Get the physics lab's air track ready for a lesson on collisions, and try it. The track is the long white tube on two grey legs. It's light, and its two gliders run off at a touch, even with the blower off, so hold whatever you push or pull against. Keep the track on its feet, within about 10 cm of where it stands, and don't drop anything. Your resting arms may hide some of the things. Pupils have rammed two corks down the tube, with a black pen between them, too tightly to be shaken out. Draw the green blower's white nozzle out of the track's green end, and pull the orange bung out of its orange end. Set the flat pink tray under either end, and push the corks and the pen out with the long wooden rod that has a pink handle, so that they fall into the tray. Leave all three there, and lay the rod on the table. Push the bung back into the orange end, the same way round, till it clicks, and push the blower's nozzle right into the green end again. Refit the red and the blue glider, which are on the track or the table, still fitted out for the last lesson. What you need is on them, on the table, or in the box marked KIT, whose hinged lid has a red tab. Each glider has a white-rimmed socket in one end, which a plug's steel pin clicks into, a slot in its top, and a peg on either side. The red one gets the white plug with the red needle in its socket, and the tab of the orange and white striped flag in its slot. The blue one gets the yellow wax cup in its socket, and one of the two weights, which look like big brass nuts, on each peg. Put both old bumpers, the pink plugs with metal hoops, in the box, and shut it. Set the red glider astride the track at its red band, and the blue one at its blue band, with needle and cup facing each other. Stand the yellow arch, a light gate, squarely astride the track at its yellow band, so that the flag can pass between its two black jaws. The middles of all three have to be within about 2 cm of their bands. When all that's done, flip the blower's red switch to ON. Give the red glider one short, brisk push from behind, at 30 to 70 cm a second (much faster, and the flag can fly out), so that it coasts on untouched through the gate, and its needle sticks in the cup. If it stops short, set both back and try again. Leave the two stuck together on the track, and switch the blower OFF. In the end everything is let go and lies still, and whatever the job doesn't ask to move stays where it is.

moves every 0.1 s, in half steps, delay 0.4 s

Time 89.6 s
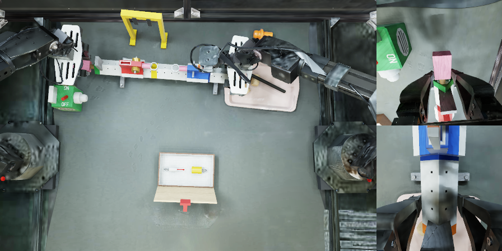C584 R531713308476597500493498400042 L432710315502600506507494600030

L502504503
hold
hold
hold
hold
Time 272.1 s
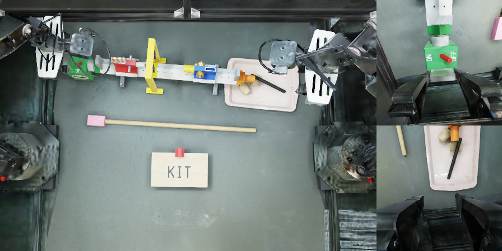C584 R569674295492600500484498401039 L421704316509600499495500400044

L509500498
L509498498
L510498500
L510498500
L507498500
L508498501
L509498498
L508496501
L510494500
L510492500
L508492501
L508492501
L510492500
L510492500
L508492501
L507494502
L505494504
L505496504
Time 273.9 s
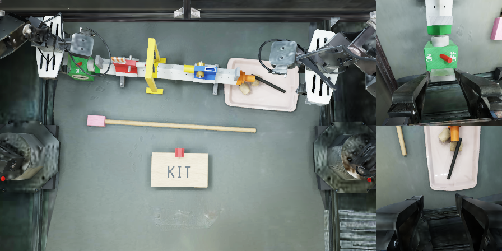C584 R569674295492600500484498401039 L421704316509600499496499400044

L502496503
L502496503
L502496503
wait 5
L500502500
L500506500
L500506500
L500506497
L498506497
L498506497
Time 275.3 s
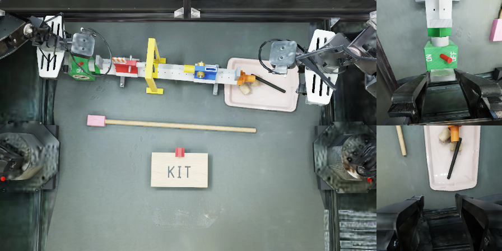C584 R569674295492600500484498401039 L422703316509600499495500400044

L499506496
L498506497
L499506496498500501514
L498506497498500501512
L496504495498500501510
L495504496
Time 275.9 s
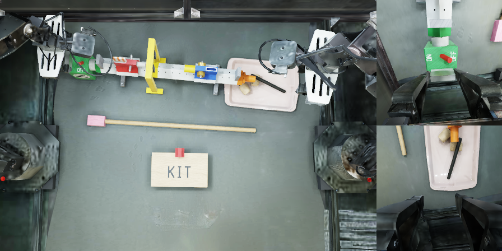C584 R569674295492600500484498401039 L422703316510600500495500400044

L495504496
L496504498
L496502498
L496502498
hold
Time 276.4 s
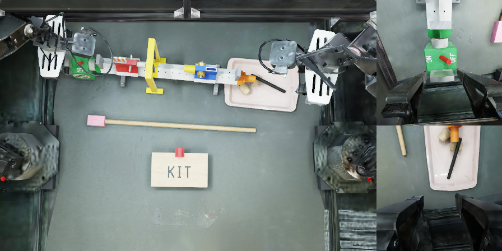C584 R569674295492600500484498401039 L422703316510600500495500400054

L499502498
L499502498
hold
L510500500
L520498497
L528496496500498500481
L533494497500500500481
L535496496502500499489
L538500491503502498492
L532500493503504498492
L532500493502504496492
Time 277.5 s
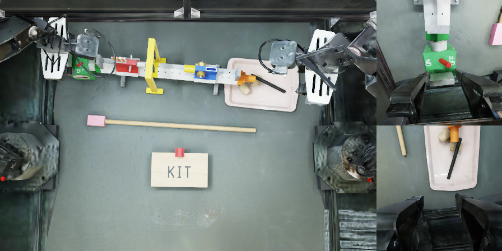C584 R569674295492600500484498401039 L424704315508600499497499400046

L525500493
L521500494
L521500494
L521500494
L522500493
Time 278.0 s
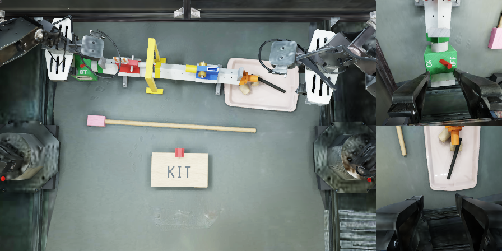C584 R569674295492600500484498401039 L426704315507600500497500400044

L522500493
L522500493
L514500495
L506498498
L503498500
L500498503
L499494506
L500494510
L500492510
L502494509
L502494509
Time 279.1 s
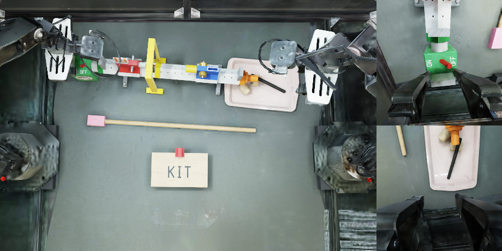C584 R569674295492600500484498401039 L426704315508600499496500400044

L500492510
L502494509
L502492509
L502492509502502499514
L500494507502500499513
L501496504502500499509
hold
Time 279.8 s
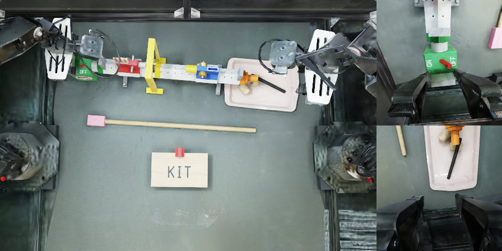C584 R569674295492600500484498401039 L426704315508600499496499400044

hold
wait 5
R491534512500498500460
R480568520499496498460
R477592525499494498475
R477598525499494498495
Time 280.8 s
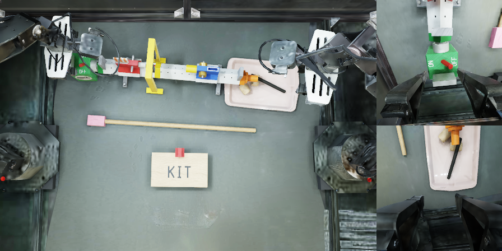C584 R569674295492600500484498401039 L426703316509600499496500400056

R477598525499494498500
R477600525499494498500
R478598524500492500500
R477594523500492500500
R476572518
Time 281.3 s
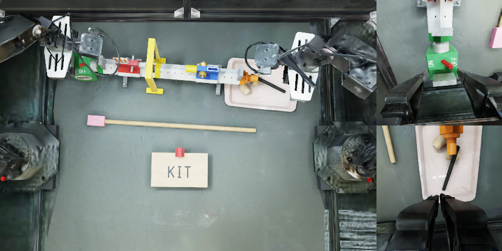C584 R564689300492600500487499401000 L426703316509600499496500400056

R476552508
R478528501
R479514499
R477502500
R476494501
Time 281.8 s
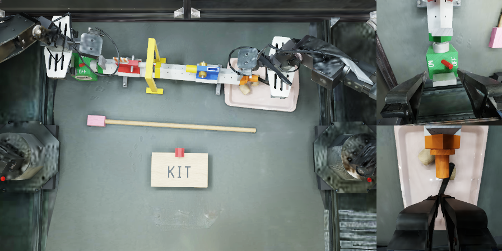C584 R559708305493600499491499400000 L426703316509600499496500400056

R478494501
R478494501
R484494499
R489494499
R489494499
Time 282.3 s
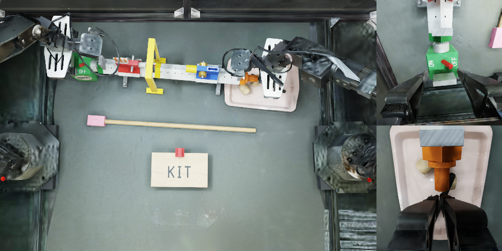C584 R556711305493600499491498400000 L426703316509600499496500400056

R489494499
R489492499
R489492499
R492494499
R494496499
R496498501
R496498498
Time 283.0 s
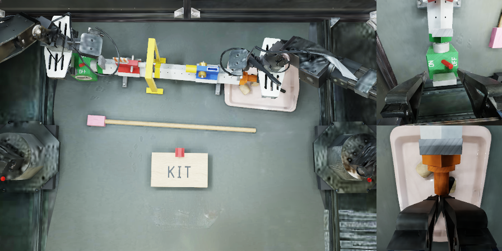C584 R555711305493600499491498400000 L426703316509600500496500400056

R497498500
R498498501
R496498501
hold
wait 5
R516496501 L508502497500496500500
